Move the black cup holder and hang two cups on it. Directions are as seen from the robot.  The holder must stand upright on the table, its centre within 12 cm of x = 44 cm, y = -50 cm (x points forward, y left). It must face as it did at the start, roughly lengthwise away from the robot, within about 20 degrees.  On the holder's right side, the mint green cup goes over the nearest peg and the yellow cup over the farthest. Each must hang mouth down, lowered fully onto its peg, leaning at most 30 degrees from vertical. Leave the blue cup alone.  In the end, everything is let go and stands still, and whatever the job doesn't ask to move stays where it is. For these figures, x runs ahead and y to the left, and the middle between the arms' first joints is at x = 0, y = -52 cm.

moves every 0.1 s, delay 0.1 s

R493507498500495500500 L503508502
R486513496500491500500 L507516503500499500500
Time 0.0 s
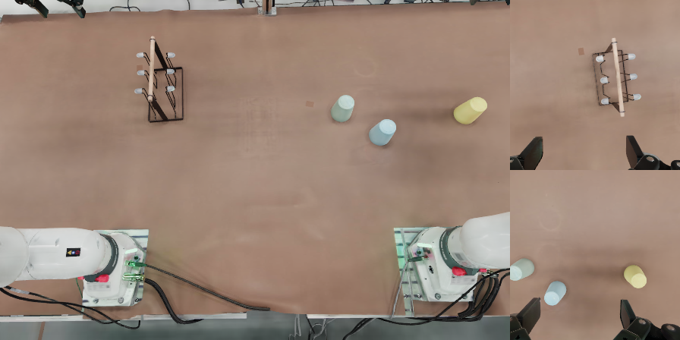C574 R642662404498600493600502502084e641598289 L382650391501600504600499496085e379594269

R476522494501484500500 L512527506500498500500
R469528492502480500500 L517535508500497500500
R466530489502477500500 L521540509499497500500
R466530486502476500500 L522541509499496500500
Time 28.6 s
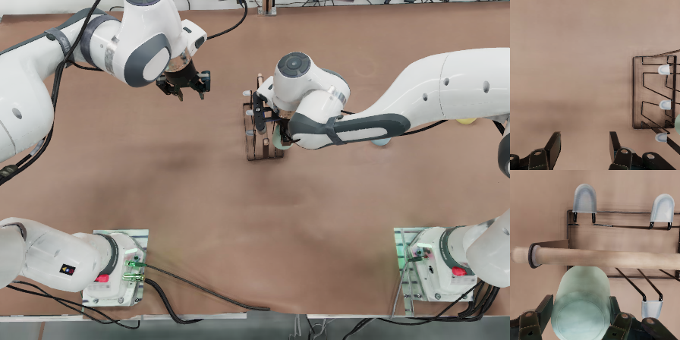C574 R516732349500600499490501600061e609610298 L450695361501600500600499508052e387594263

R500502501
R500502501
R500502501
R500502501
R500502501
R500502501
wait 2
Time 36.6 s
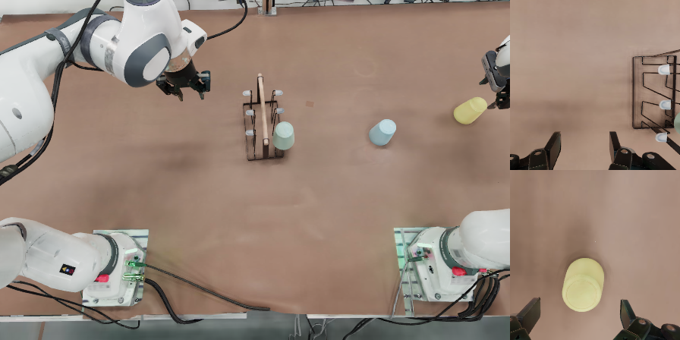C574 R685735381503600499491501600084e650599291 L450695361501600500600499508052e387594263

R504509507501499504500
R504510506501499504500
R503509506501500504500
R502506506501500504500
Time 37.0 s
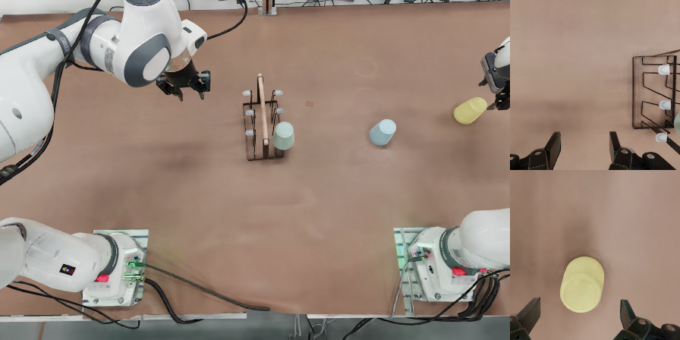C574 R686738381503600499491502600084e650600293 L450695361501600500600499508052e387594263

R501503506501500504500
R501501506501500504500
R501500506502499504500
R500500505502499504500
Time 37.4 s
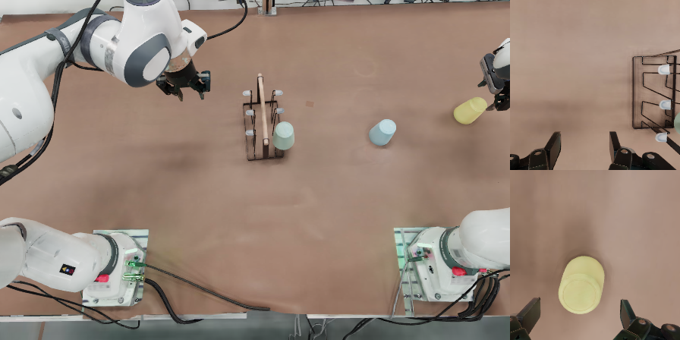C574 R686738381504600499491501600084e650601294 L450695361501600500600499508052e387594263

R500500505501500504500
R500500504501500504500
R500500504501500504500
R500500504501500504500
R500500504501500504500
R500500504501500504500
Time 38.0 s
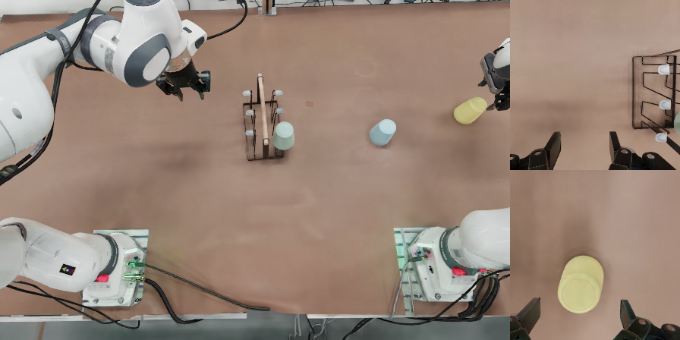C574 R686738382503600499491501600084e651601294 L450695361501600500600499508052e387594263

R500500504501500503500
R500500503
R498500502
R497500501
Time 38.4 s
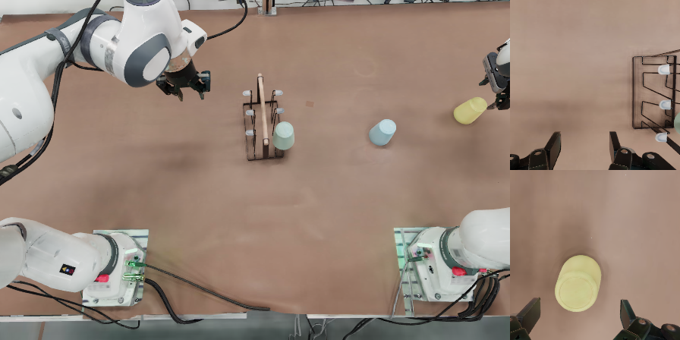C574 R687738382501600500492500600084e651601294 L450695361501600500600499508052e387594263

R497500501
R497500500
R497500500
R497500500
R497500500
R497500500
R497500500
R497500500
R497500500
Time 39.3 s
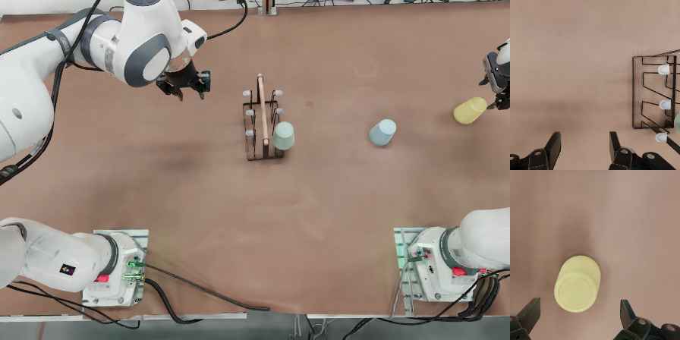C574 R686738383501600500491500600084e651601294 L450695361501600500600499508052e387594263

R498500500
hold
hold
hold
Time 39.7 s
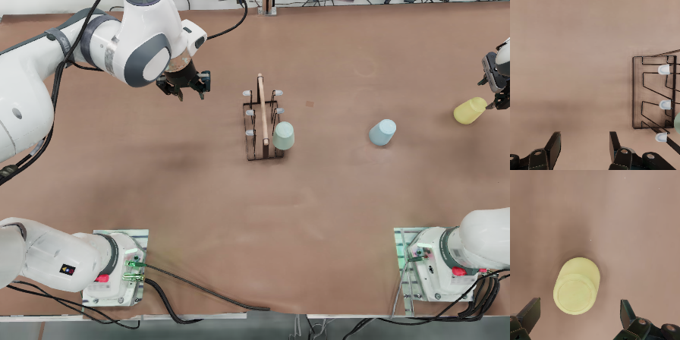C574 R686738382500600500491500600084e651601295 L450695361501600500600499508052e387594263

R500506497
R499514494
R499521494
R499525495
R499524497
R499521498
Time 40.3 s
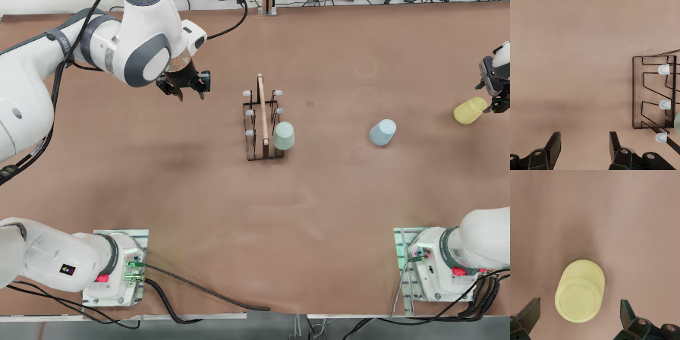C574 R686744381500600498491502600084e652603297 L450695361501600500600499508052e387594263

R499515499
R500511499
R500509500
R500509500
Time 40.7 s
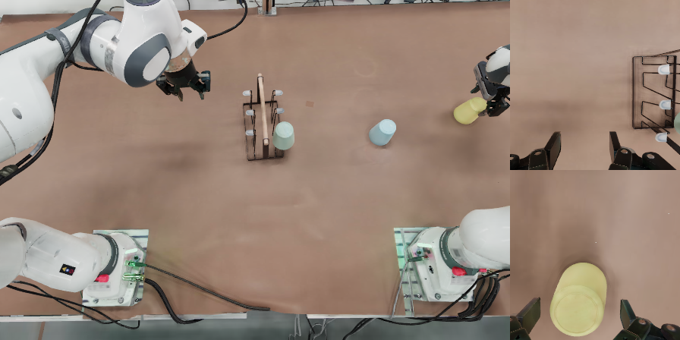C574 R686748381499600498491502600084e653605300 L450695361501600500600499508052e387594263

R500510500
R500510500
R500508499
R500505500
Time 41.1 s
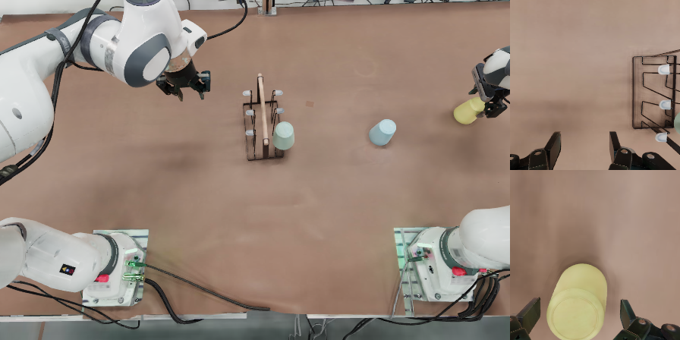C574 R685751381499600498492502600084e653605302 L450695361501600500600499508052e387594263

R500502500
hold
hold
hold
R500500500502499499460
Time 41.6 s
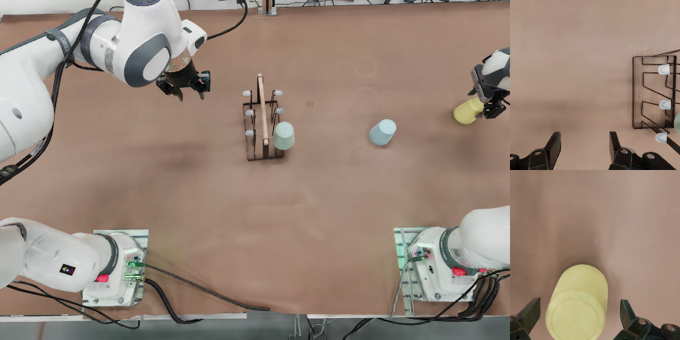C574 R686751381500600499491501600084e653606302 L450695361501600500600499508052e387594263

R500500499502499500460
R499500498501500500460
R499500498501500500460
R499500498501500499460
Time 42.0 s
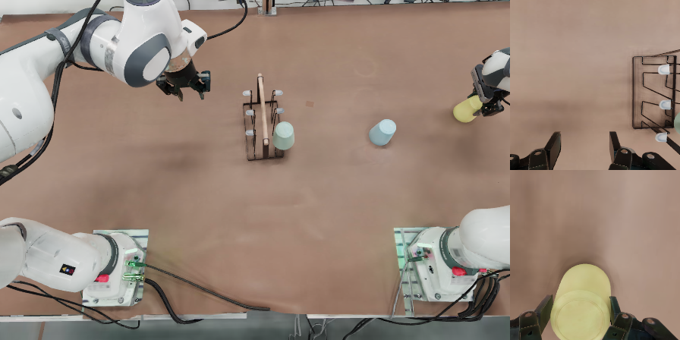C574 R686751381500600499491501600062e653606302 L450695361501600500600499508052e387594263

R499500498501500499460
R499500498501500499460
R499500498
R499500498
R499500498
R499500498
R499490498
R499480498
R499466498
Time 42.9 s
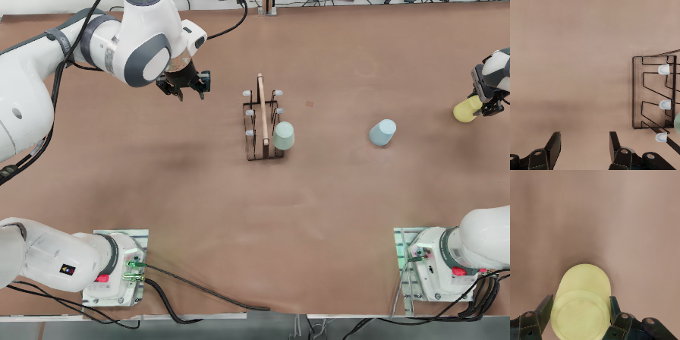C574 R686751382500600500491500600062e653605301 L450695361501600500600499508052e387594263

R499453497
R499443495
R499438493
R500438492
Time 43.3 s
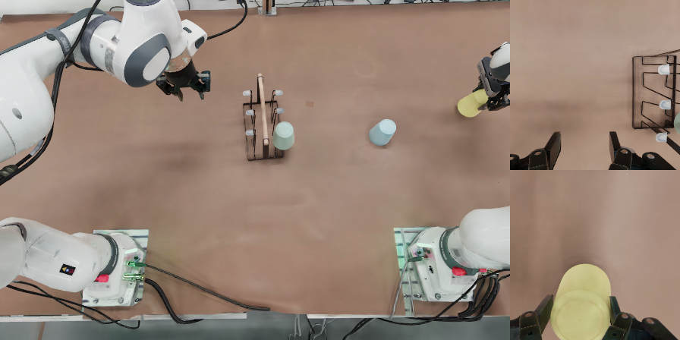C574 R685738383498600502491498600062e651601294 L450695361501600500600499508052e387594263

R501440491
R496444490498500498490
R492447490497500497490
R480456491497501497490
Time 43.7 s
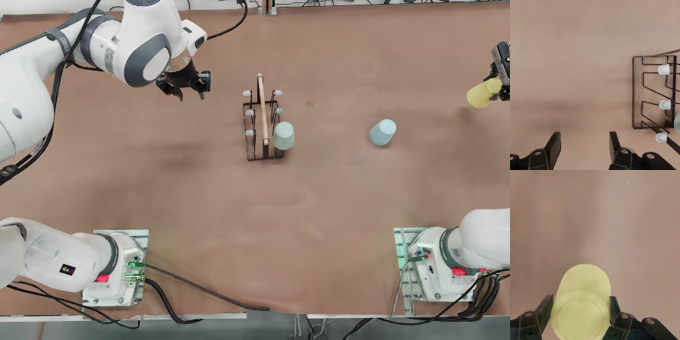C574 R683724383497600502490498599062e649598286 L450695361501600500600499508052e387594263

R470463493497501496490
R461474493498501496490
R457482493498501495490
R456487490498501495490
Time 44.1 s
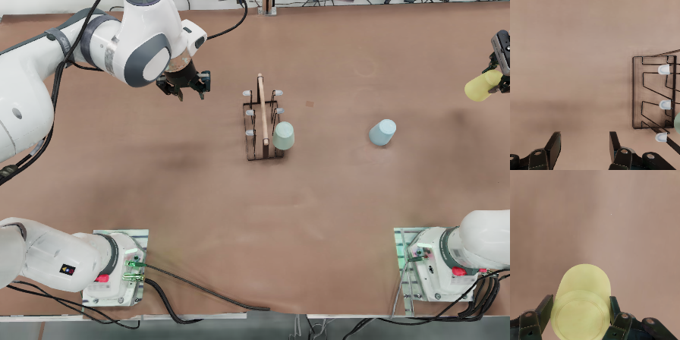C574 R670716384496600502490498599062e646595280 L450695361501600500600499508052e387594263

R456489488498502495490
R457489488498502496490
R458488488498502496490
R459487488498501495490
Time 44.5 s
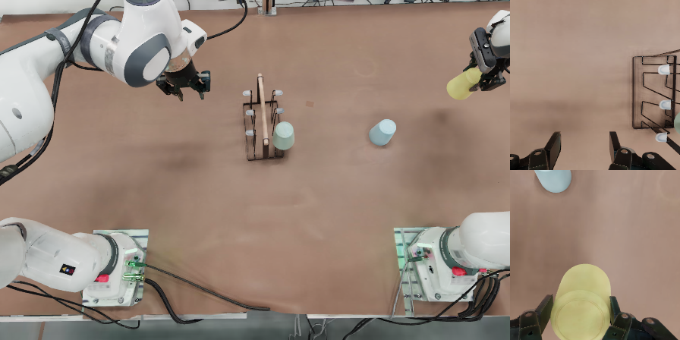C574 R657715385496600501490498599062e643595278 L450695361501600500600499508052e387594263

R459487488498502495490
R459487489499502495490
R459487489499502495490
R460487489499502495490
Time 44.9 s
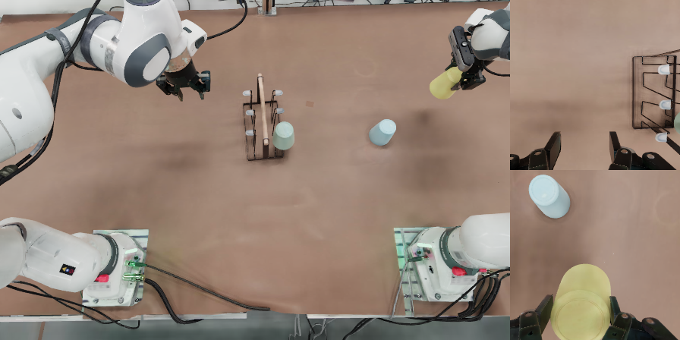C574 R642714385496600501489499599062e641594277 L450695361501600500600499508052e387594263

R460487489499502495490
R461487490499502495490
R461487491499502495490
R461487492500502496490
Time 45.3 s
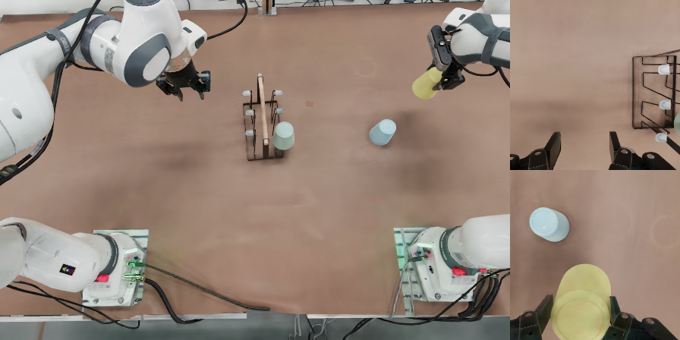C574 R627712384496600500489500599062e639594276 L450695361501600500600499508052e387594263

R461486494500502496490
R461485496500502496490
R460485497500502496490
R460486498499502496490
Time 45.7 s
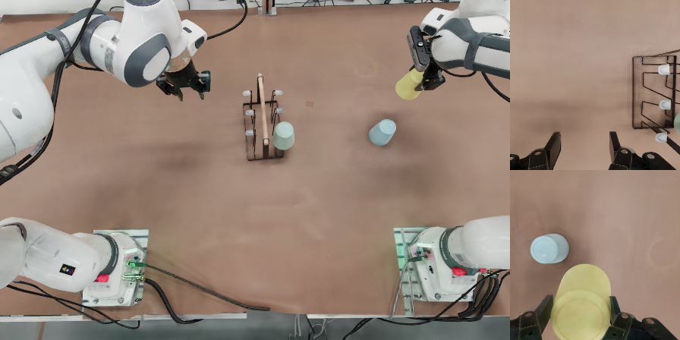C574 R611710383496600500489499599062e636594275 L450695361501600500600499508052e387594263

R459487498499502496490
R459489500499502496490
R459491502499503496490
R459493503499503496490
